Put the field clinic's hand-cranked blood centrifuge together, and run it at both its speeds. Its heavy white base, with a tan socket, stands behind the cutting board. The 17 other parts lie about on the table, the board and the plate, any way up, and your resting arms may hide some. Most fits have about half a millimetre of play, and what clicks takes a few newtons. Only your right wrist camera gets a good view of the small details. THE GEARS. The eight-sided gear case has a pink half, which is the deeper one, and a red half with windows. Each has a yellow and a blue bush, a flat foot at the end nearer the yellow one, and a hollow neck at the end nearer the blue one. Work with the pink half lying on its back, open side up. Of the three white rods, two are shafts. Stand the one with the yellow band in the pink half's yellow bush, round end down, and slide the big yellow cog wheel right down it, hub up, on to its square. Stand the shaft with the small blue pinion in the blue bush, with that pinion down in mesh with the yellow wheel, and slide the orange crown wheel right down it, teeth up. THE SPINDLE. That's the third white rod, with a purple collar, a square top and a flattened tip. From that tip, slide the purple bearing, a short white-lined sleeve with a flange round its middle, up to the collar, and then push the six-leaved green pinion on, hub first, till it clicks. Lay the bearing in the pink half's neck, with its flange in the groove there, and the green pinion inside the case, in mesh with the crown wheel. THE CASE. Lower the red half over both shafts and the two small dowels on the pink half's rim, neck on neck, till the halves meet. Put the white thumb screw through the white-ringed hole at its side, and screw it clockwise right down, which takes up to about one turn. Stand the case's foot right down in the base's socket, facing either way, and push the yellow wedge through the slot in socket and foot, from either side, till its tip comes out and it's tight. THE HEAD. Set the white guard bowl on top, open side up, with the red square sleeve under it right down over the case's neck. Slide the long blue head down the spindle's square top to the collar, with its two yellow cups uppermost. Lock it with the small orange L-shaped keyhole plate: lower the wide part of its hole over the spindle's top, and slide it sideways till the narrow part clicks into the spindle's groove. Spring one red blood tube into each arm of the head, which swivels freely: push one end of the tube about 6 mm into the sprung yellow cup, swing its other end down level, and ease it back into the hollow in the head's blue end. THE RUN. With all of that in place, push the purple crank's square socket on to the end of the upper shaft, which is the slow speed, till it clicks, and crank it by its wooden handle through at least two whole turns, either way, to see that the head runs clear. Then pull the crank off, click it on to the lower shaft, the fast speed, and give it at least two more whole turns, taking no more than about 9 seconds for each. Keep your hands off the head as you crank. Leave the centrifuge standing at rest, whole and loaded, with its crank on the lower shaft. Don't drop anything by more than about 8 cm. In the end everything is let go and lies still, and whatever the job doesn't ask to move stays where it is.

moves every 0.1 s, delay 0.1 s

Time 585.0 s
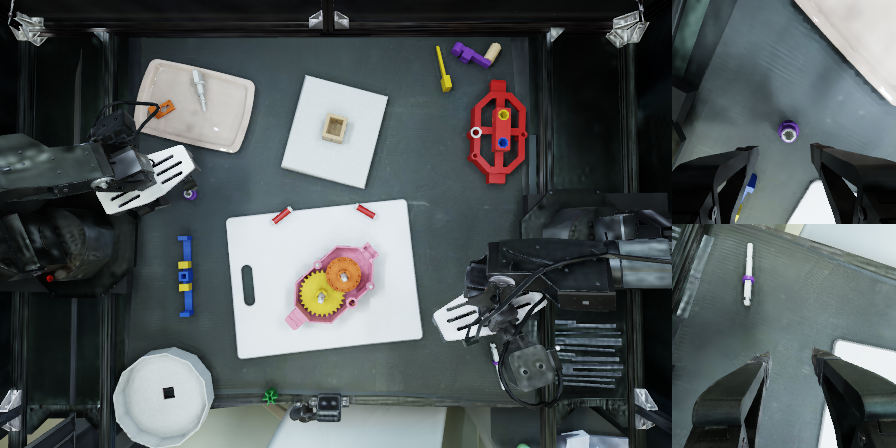C588 R562647208519578440405500469031 L430663269500600501413501451045

R521510487497503500500
R520513487496503499500
R520517487495504499500
R521519486496504498500
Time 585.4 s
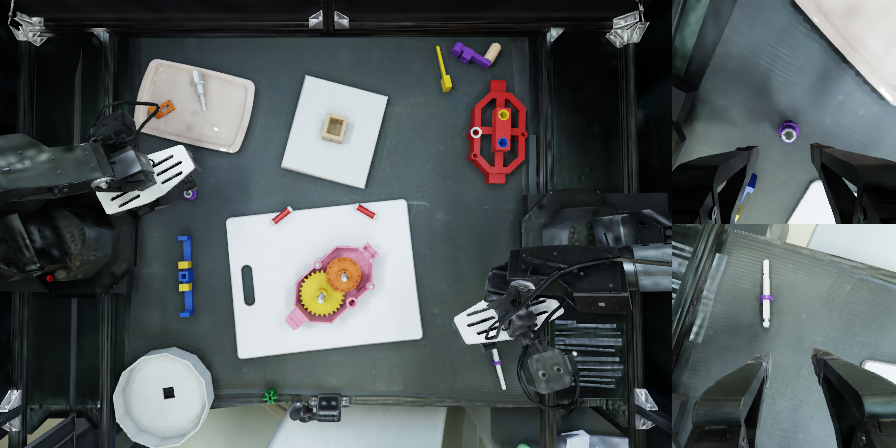C588 R571652204518575436404500472031 L430663269500600501413501451045

R517515488497504499500
R512514490497503499500
R508513492497503499500
R505512494498502498500
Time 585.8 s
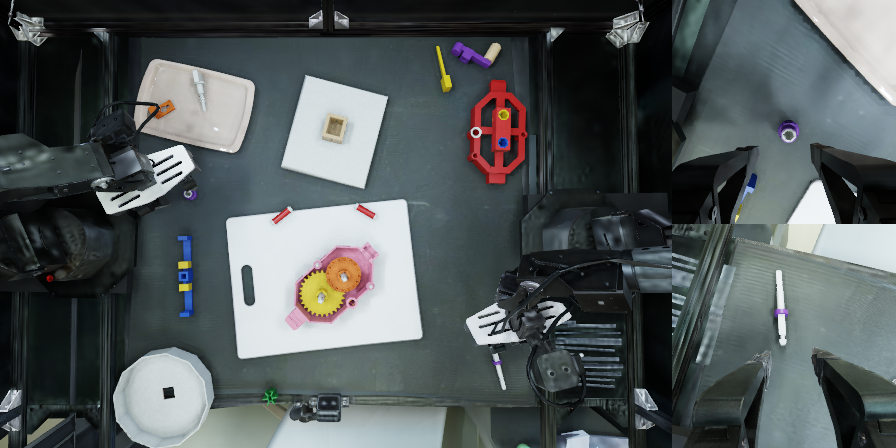C588 R577659200516572432403499476031 L430663269500600501413501451045

R504511495499502498500
R504510495
R503508496499501499500
R503507495
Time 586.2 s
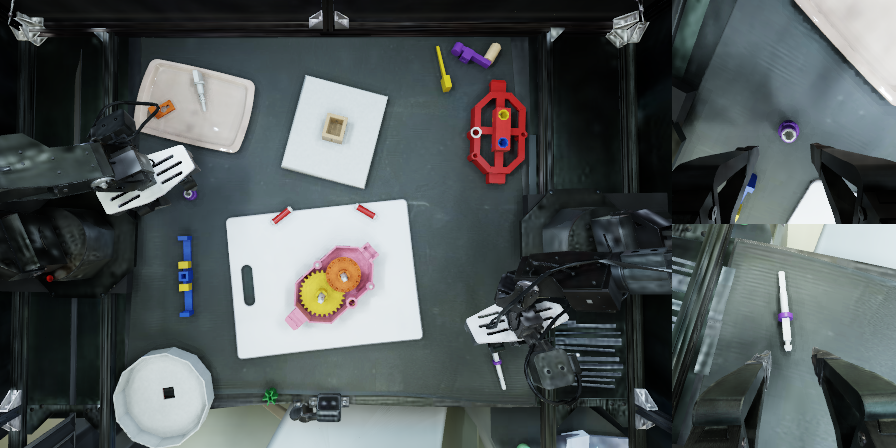C588 R579662198516571432403500477031 L430663269500600501413501451045

R502507495
R501507495
R501505497
R501502498
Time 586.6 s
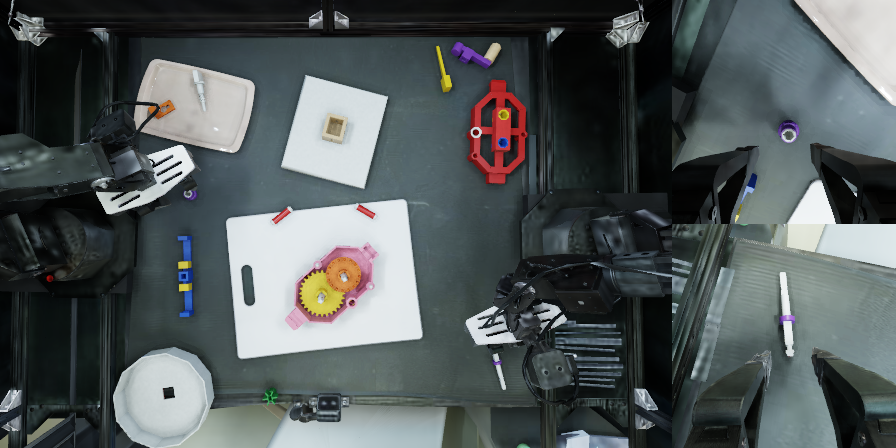C588 R579664197516571431403500477031 L430663269500600501413501451045

hold
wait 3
R500503498 L501501501499498499500
R500506496 L500503501498495498500
R501512493500499500500 L500505502496488497500
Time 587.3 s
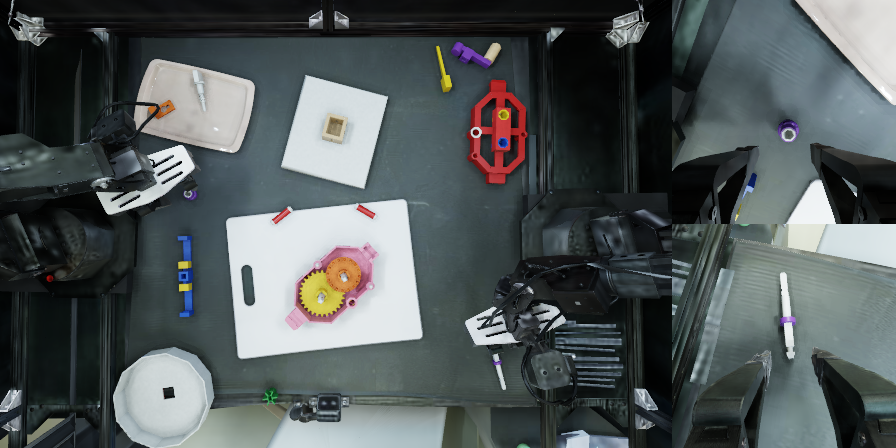C588 R579665196517571431403501478031 L430663269501600500414501449045

R502516491500498500500 L497507502494483496500
R502517490500497500500 L497512501493482496500
R502517490 L498514501494483497500
R500513492 L498517500496489498500
